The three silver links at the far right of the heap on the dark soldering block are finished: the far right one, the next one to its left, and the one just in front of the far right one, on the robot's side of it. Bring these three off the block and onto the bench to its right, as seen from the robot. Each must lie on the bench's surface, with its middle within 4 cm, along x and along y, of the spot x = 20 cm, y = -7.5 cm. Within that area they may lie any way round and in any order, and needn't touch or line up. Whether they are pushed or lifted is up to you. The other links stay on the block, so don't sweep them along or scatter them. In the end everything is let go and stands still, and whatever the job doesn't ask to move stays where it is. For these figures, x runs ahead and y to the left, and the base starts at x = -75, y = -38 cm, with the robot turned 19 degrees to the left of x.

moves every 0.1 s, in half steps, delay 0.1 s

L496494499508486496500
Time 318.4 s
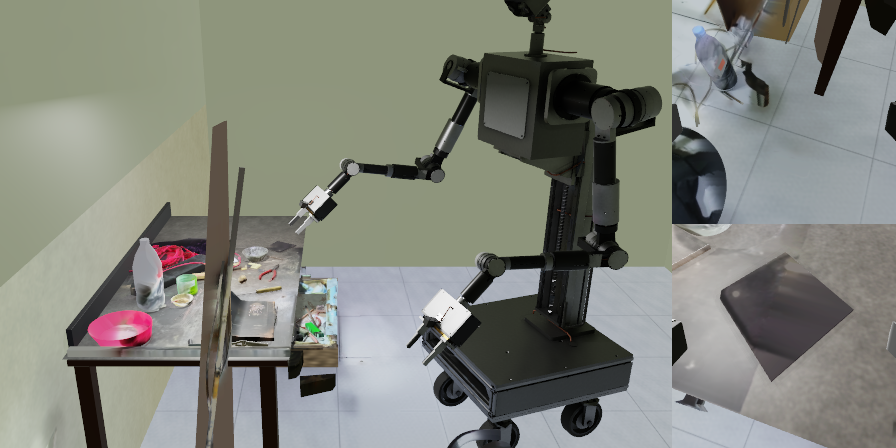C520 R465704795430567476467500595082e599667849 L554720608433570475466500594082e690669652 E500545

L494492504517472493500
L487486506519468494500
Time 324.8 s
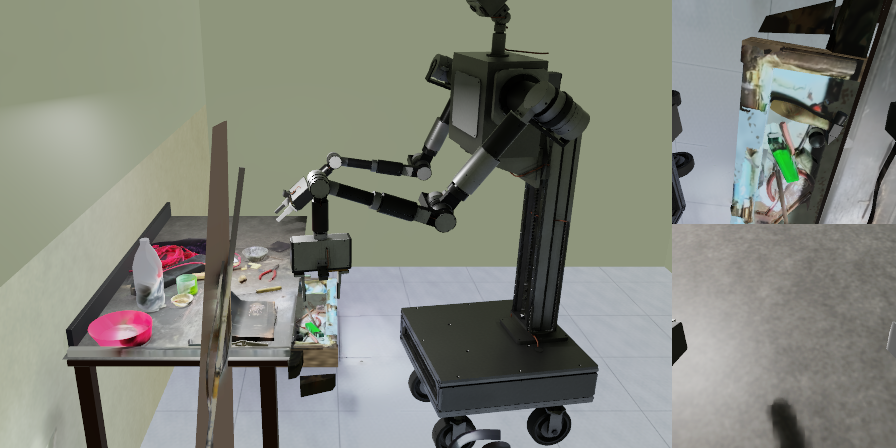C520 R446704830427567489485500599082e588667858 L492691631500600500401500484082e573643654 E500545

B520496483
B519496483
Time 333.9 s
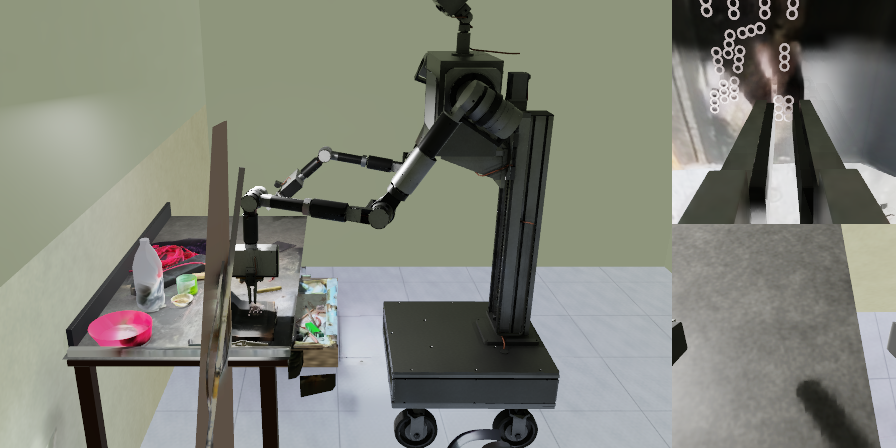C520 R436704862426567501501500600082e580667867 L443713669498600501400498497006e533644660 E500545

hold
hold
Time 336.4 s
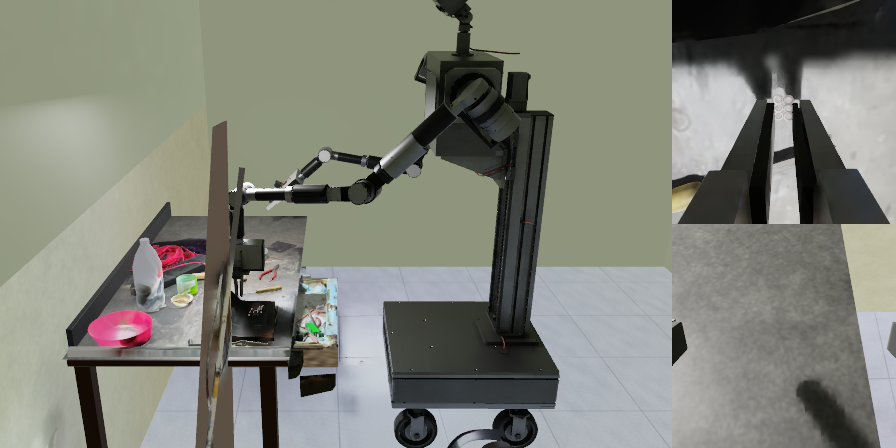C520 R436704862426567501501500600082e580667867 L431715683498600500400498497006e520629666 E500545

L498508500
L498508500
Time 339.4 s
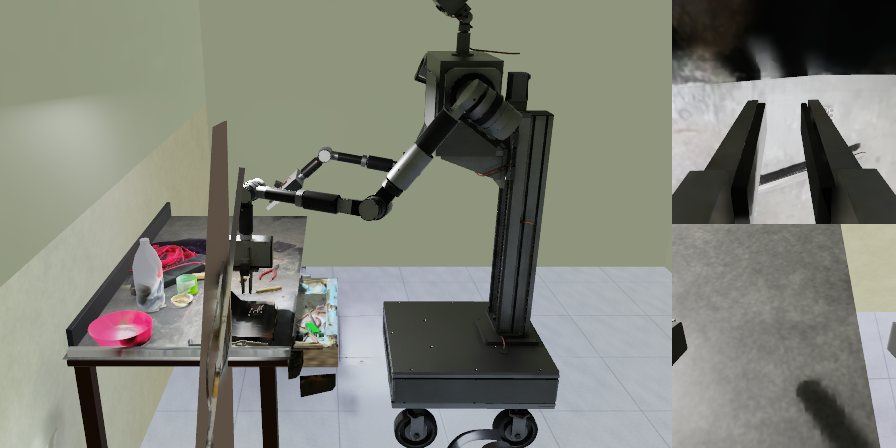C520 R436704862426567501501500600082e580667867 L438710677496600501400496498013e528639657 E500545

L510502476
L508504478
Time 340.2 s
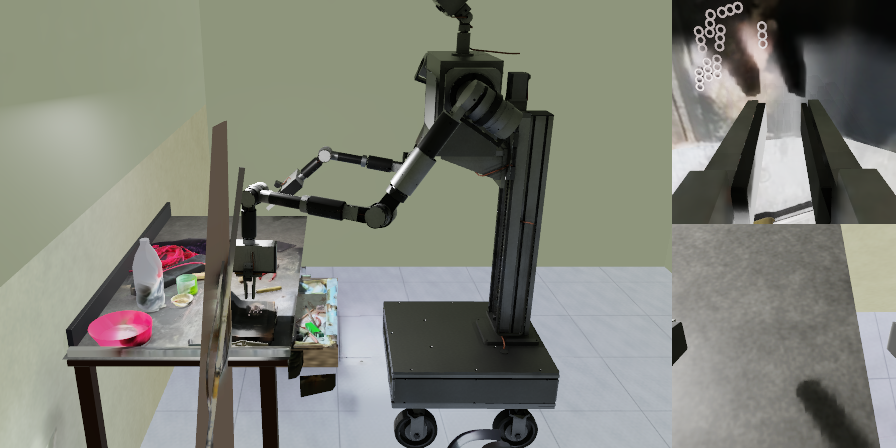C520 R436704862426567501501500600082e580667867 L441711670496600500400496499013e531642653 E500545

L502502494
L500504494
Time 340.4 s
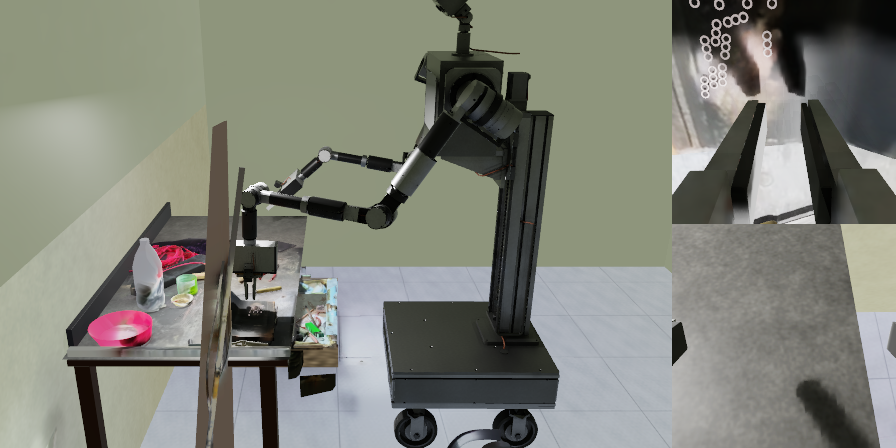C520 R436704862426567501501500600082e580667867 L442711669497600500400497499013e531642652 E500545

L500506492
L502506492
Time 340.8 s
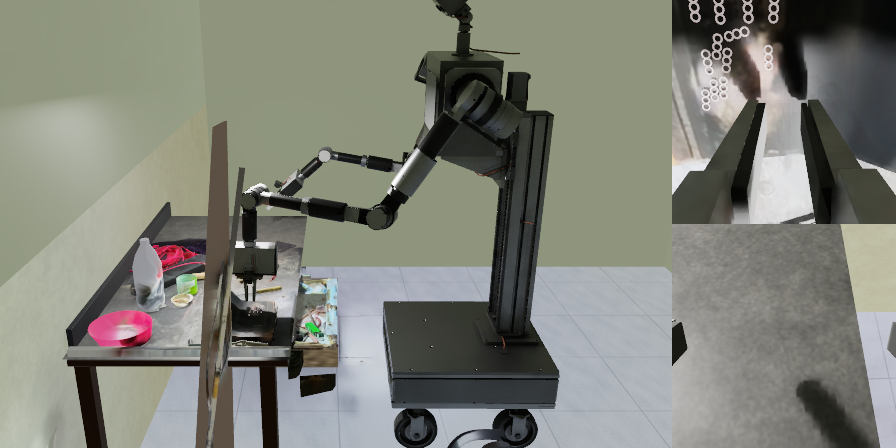C520 R436704862426567501501500600082e580667867 L442712668496600500400496499013e532642651 E500545

L500504492
L500504492502502502500
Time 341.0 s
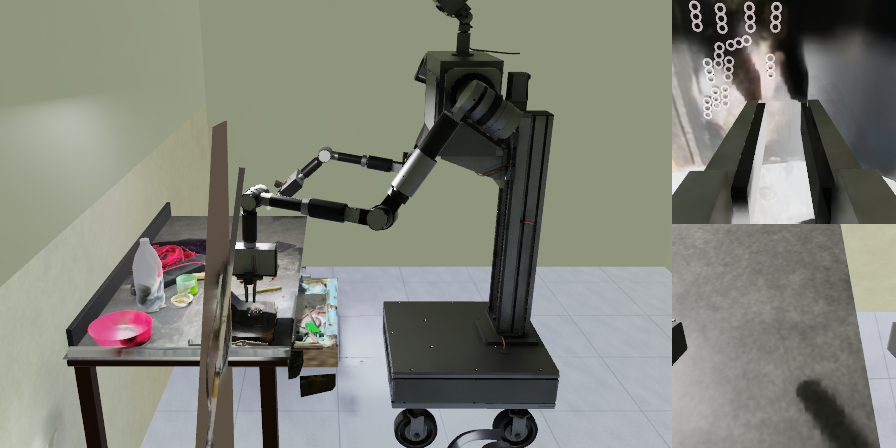C520 R436704862426567501501500600082e580667867 L442712667496600501400496499013e532642651 E500545

L502504492
L504506492
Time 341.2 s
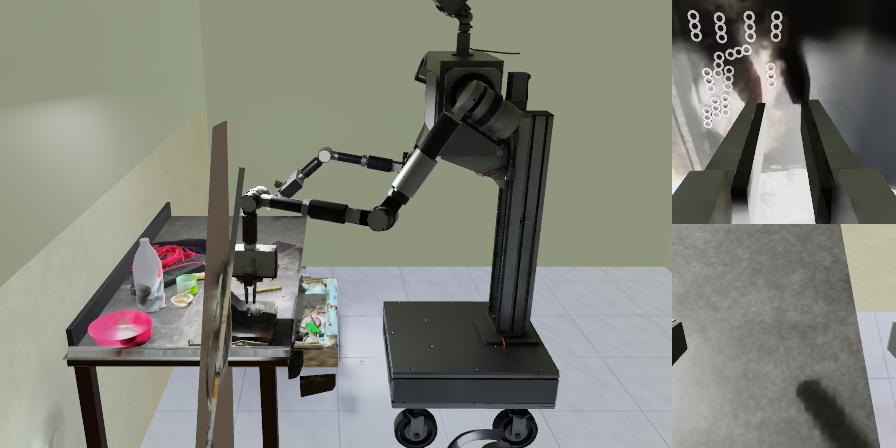C520 R436704862426567501501500600082e580667867 L442713666496600501400496500013e532643650 E500545

L500504492
L500504492
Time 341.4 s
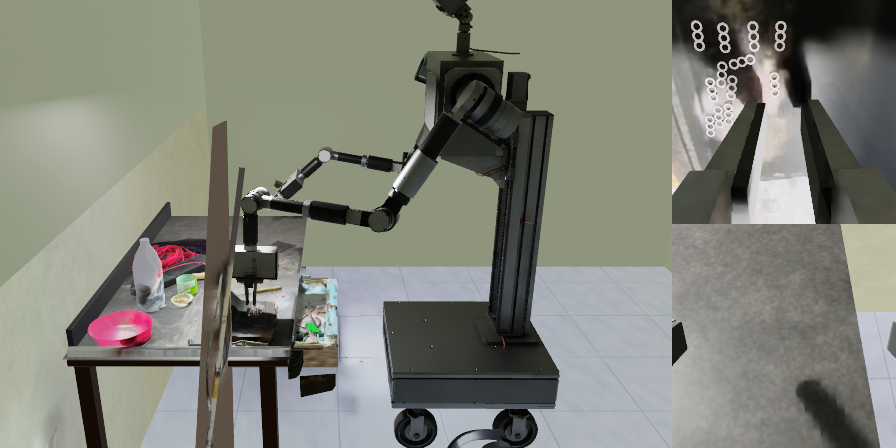C520 R436704862426567501501500600082e580667867 L442713665496600501400496500013e533643650 E500545

L502502496
L500500498
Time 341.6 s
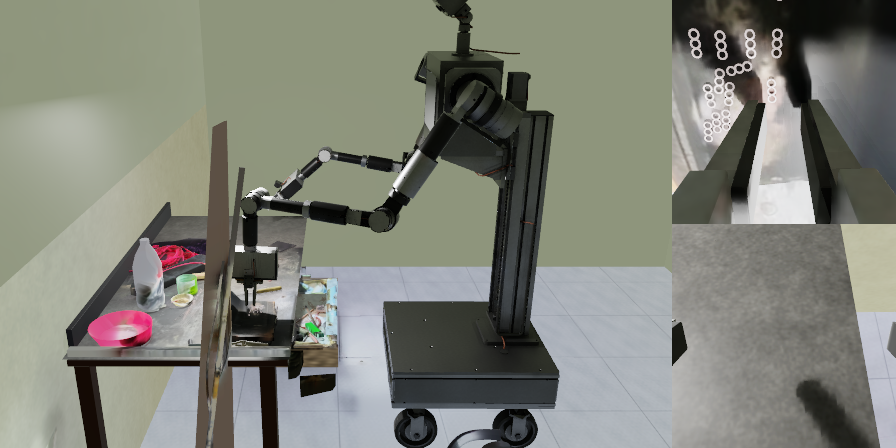C520 R436704862426567501501500600082e580667867 L442713665496600501400496500013e533643649 E500545

hold
hold
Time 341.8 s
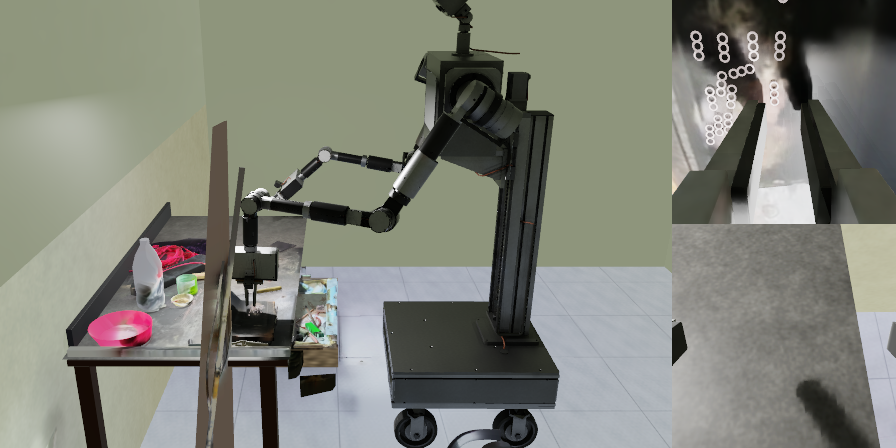C520 R436704862426567501501500600082e580667867 L442714665496600501400496500013e533643649 E500545

hold
L500504500
L502508500
L502508500
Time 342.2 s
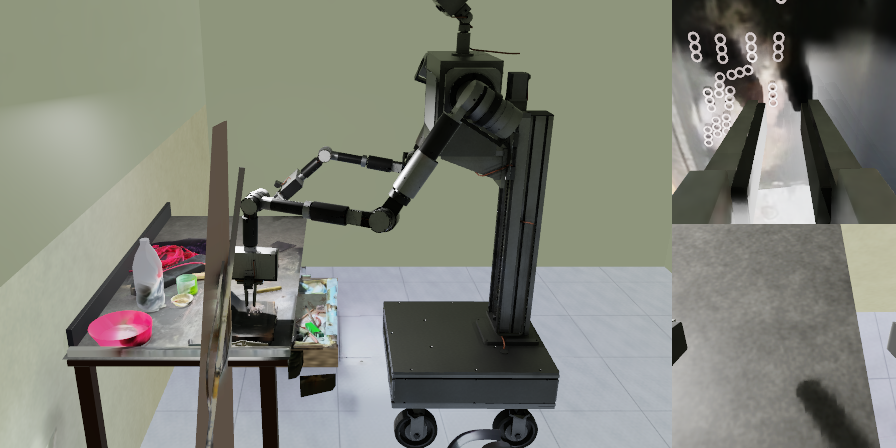C520 R436704862426567501501500600082e580667867 L442714665495600502400495500013e533643649 E500545

L502508498
L500508500
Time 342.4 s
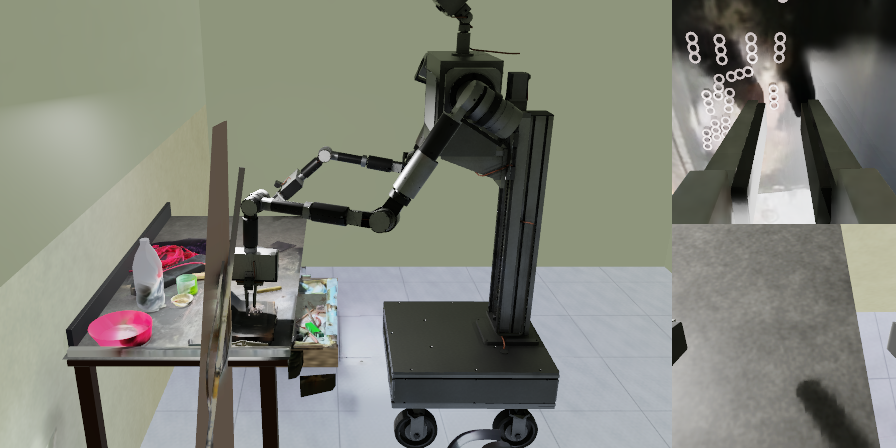C520 R436704862426567501501500600082e580667867 L442715665495600502400495500013e533643649 E500545

L500508500
hold
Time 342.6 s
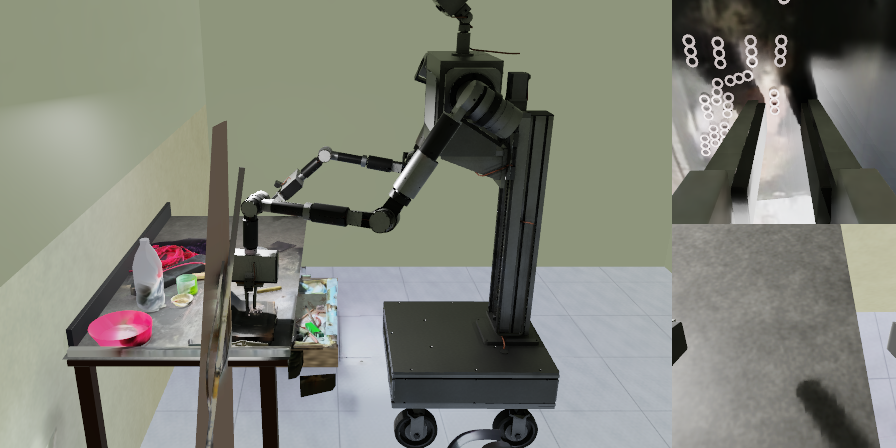C520 R436704862426567501501500600082e580667867 L442716665495600502400495500013e533643649 E500545

hold
hold
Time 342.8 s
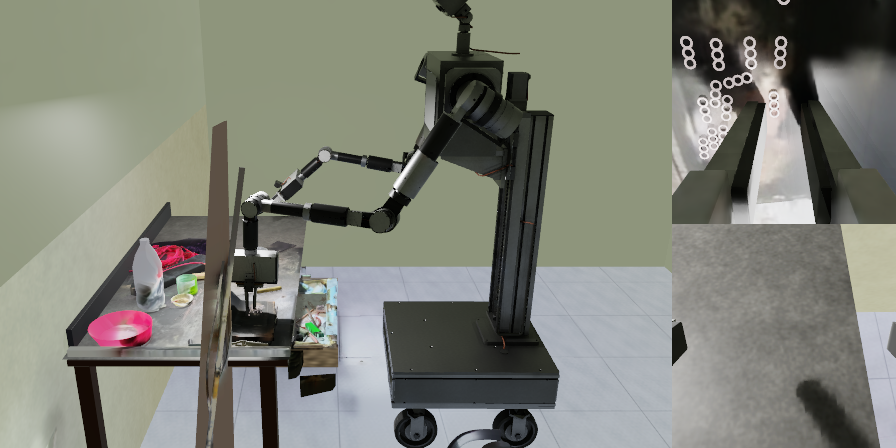C520 R436704862426567501501500600082e580667867 L442716665495600502400495500013e533643649 E500545

hold
L500500500500500500495
L500500500500500500495
L500498500500500500495
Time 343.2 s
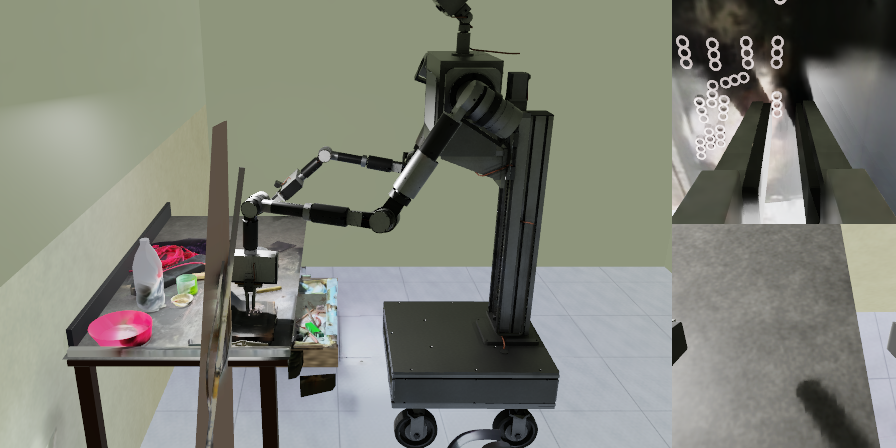C520 R436704862426567501501500600082e580667867 L442716665495600502400495500007e533643649 E500545

L500500500500500500495
hold
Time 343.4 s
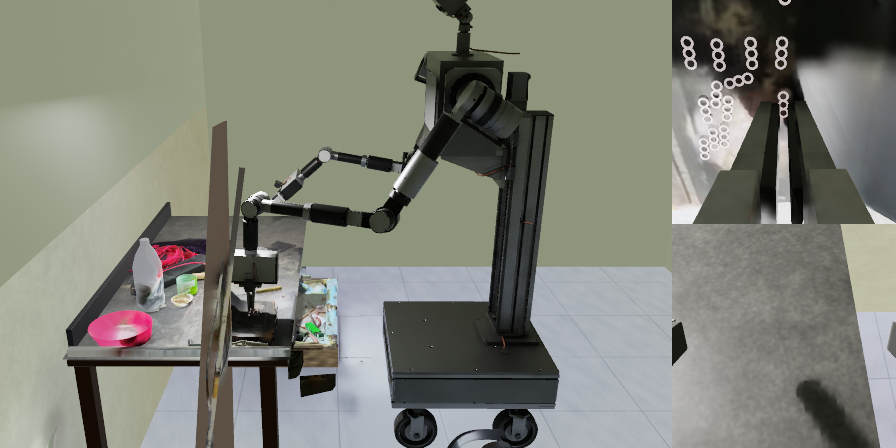C520 R436704862426567501501500600082e580667867 L442716665496600502400496500002e533644649 E500545

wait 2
L500500500500500500509
L500488502
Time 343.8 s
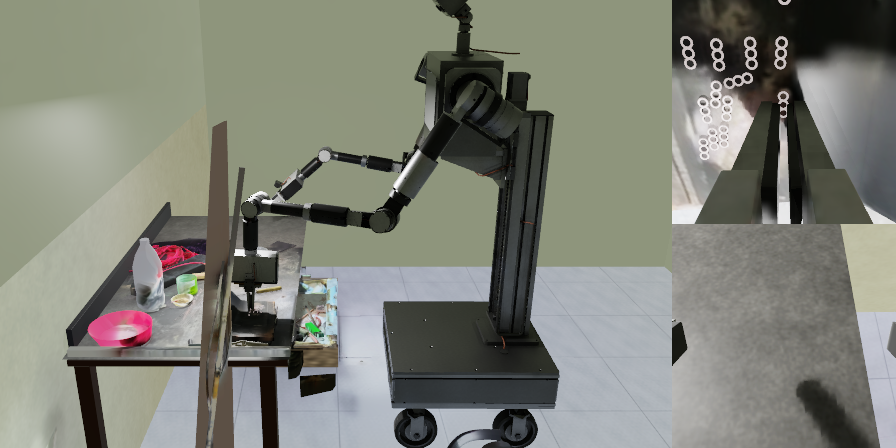C520 R436704862426567501501500600082e580667867 L442716665495600502400495500002e533644649 E500545

L500474502
L500476502
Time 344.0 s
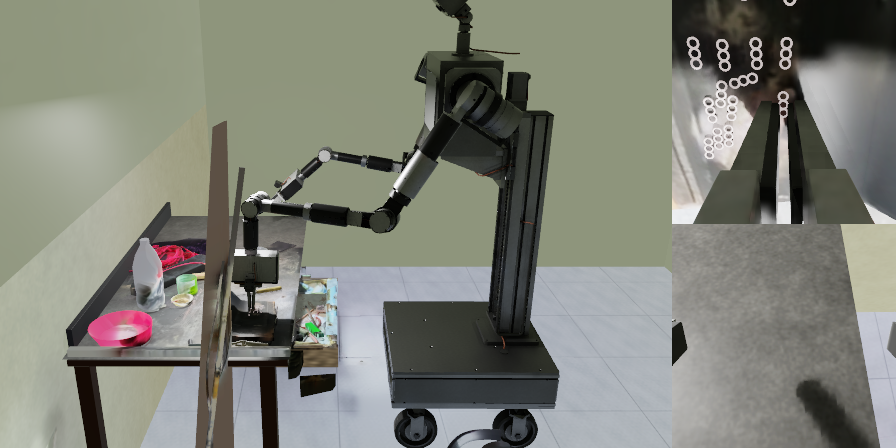C520 R436704862426567501501500600082e580667867 L443714665496600501400496500003e533644649 E500545

L500490500
hold
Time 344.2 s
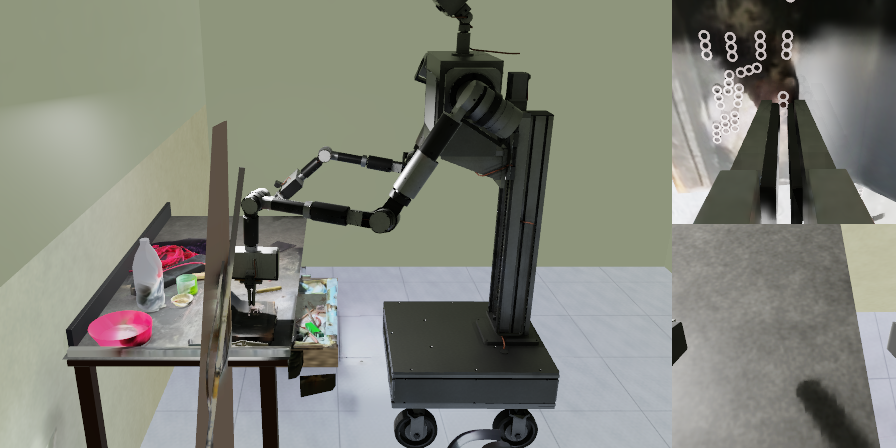C520 R436704862426567501501500600082e580667867 L443713665496600501400496500003e533644649 E500545

hold
hold
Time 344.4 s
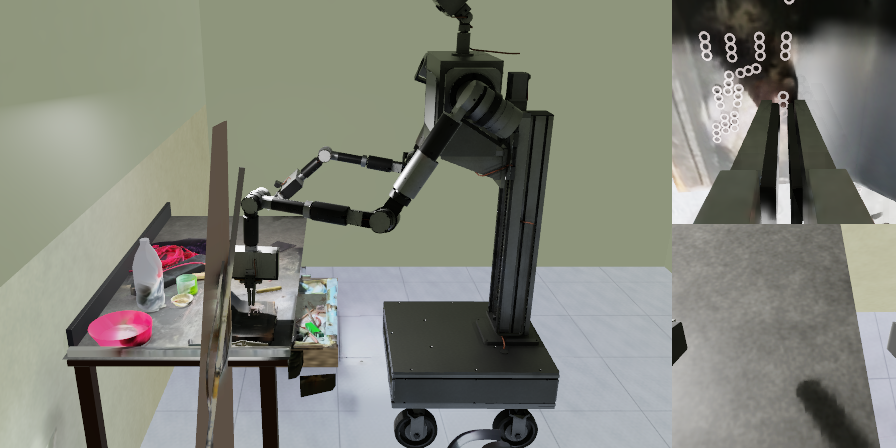C520 R436704862426567501501500600082e580667867 L443713665496600501400496500003e533643649 E500545

hold
L498498512
L498498524
L498498526
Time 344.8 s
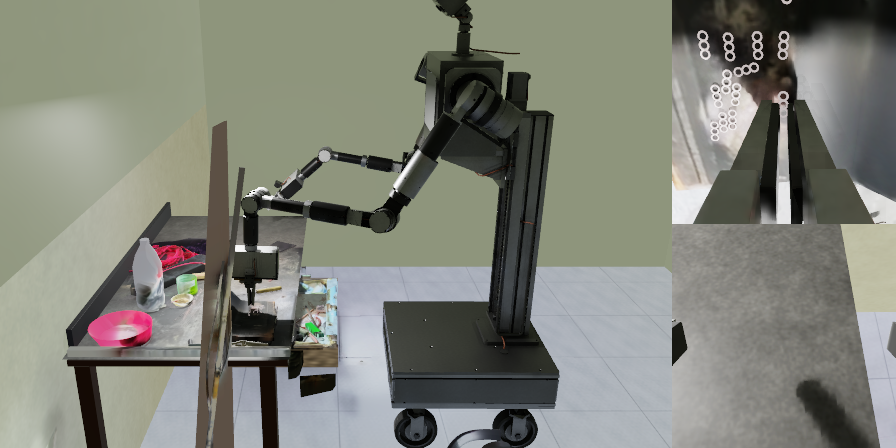C520 R436704862426567501501500600082e580667867 L442713666495600502400495500003e533643650 E500545

L498498528
L496498528
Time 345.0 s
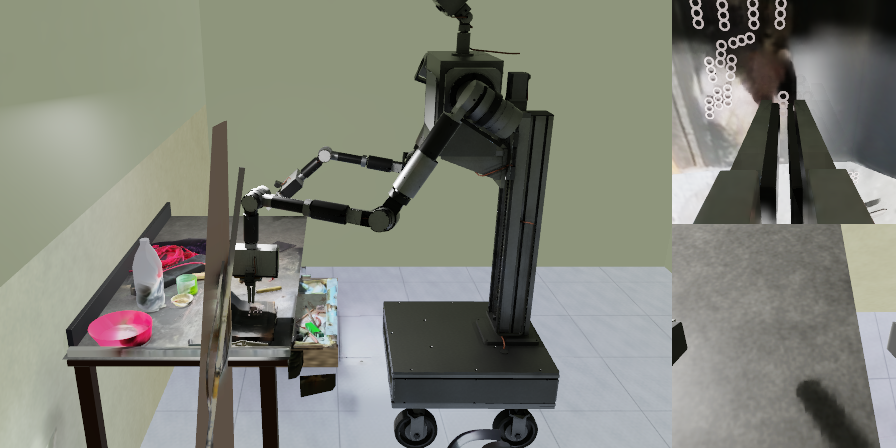C520 R436704862426567501501500600082e580667867 L442712669495600502400495500003e533643652 E500545

L496498530
L496498530
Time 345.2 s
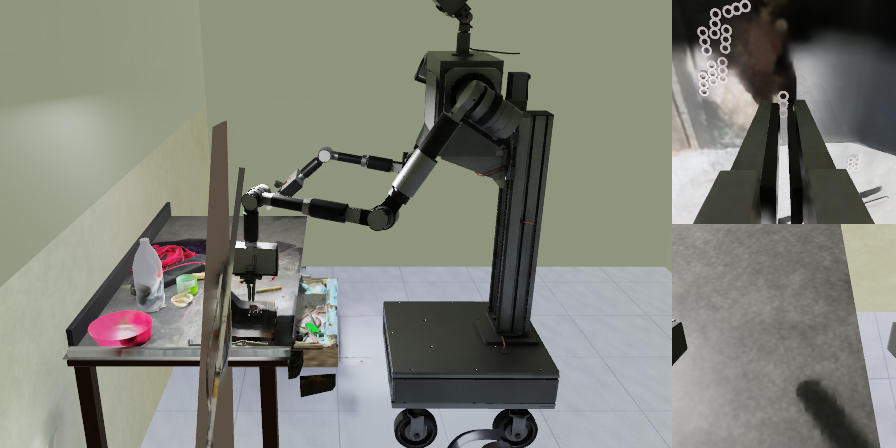C520 R436704862426567501501500600082e580667867 L442712672496600501400496500003e532643653 E500545

L496498520
L494500520
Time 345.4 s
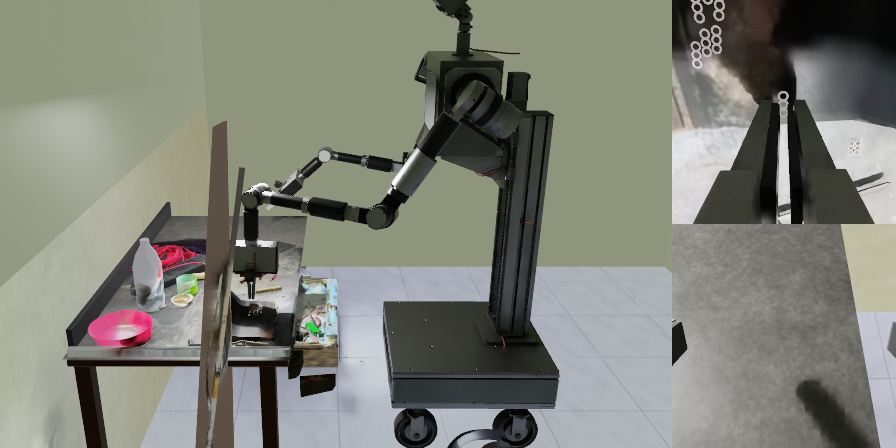C520 R436704862426567501501500600082e580667867 L442712674496600502400496500003e531642655 E500545

L494500524
L492498530
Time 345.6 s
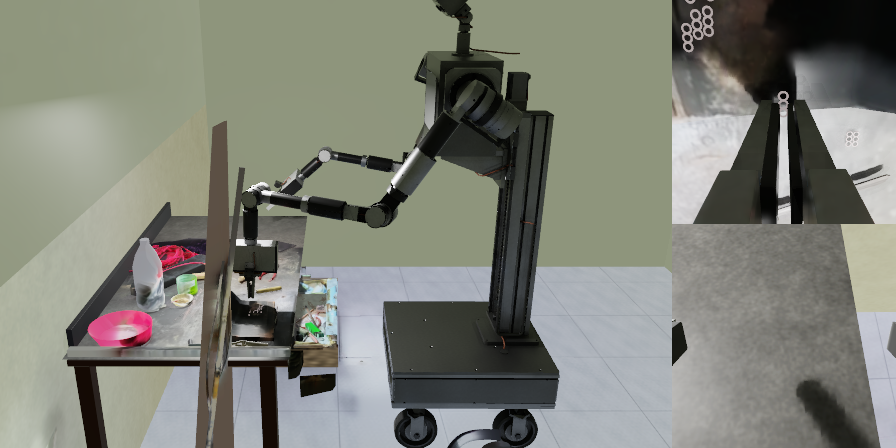C520 R436704862426567501501500600082e580667867 L441712677496600501400496500003e531642656 E500545

L492500528
L492500524
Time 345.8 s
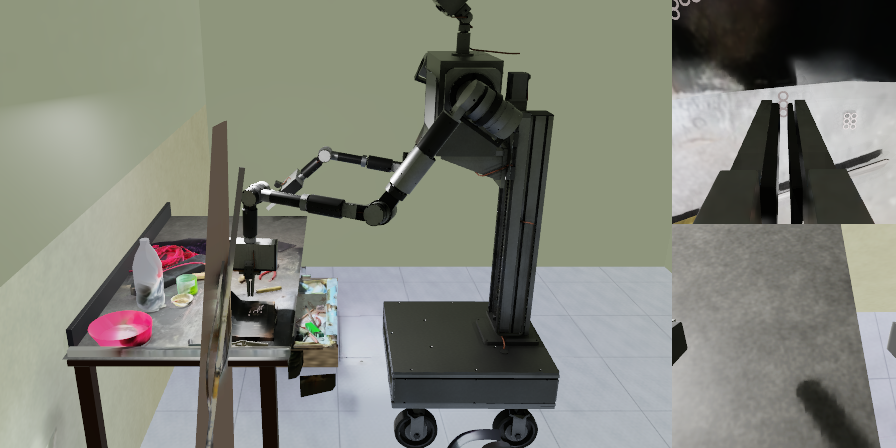C520 R436704862426567501501500600082e580667867 L440712679496600501400496500003e530641658 E500545

L496498516
L494502514
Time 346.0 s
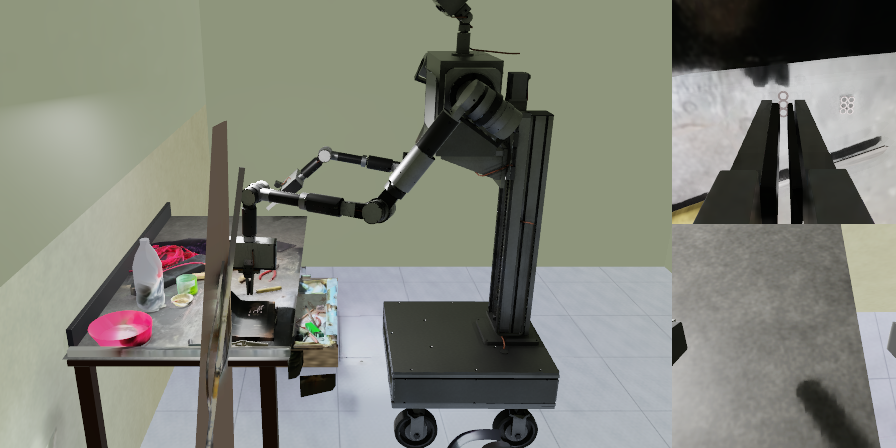C520 R436704862426567501501500600082e580667867 L440712681496600502400496500003e529640659 E500545

L492506514
L494506514
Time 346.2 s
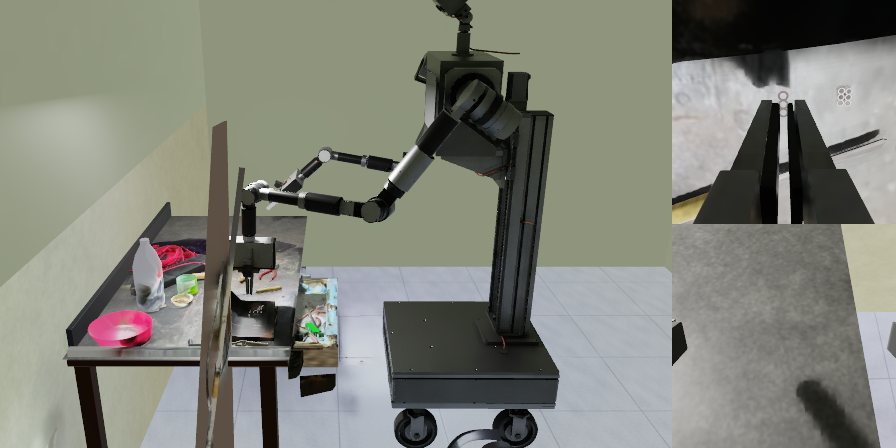C520 R436704862426567501501500600082e580667867 L439713683496600502400496500003e528639660 E500545

L494506512
L494506510
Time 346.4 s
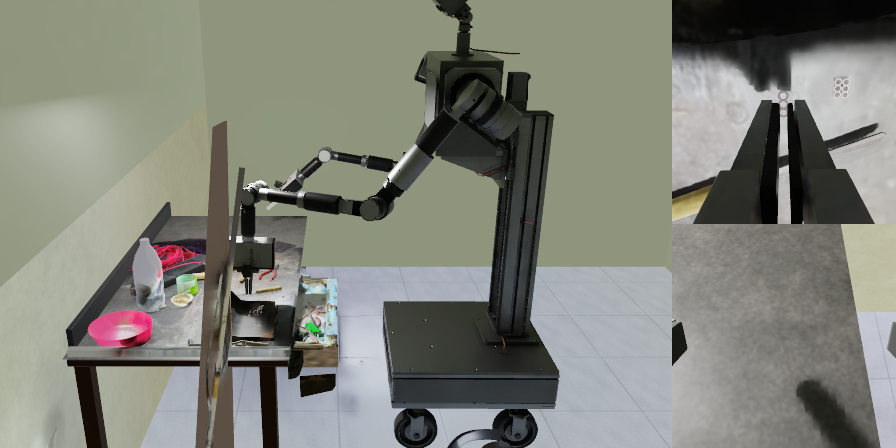C520 R436704862426567501501500600082e580667867 L438714684496600502400496500003e527639661 E500545

L494504510
L494504510
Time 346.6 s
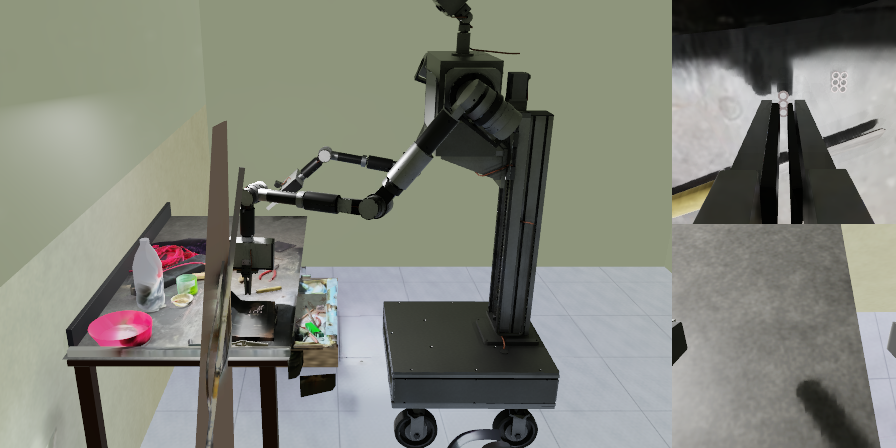C520 R436704862426567501501500600082e580667867 L438714685496600502400496500003e527638662 E500545

L496504508
L498502506
